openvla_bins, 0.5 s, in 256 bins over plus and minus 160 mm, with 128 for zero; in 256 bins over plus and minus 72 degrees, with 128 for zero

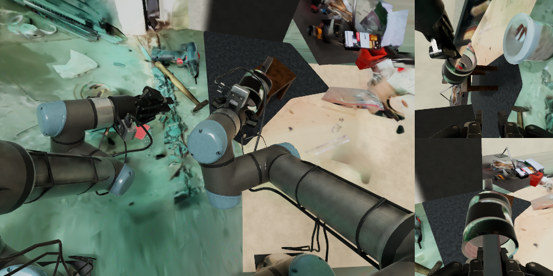R 98 -94 798, 33 -34 88, 87 47 -15, 23. L -117 -98 795, 75 -18 64, -41 63 66, 24. Camera 866, 11 -47 -88

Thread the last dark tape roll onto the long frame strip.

128 129 128 128 129 130 1 128 128 128 128 128 128 70
